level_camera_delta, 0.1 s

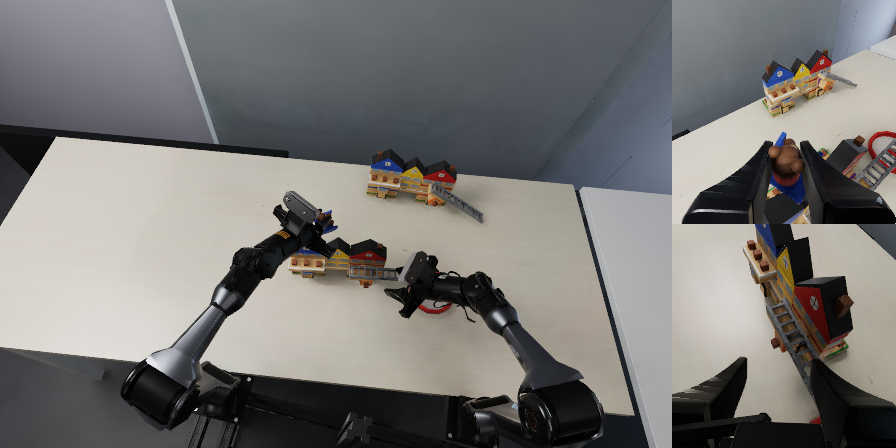R 168 882 369, -65 65 39, 52 0 85, 56. L -13 759 472, 55 43 72, 77 7 -63, 22. Camera 1056, 2 86 51, 100 -3 0

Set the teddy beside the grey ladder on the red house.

R500500500500500500501 L530506467501517500493
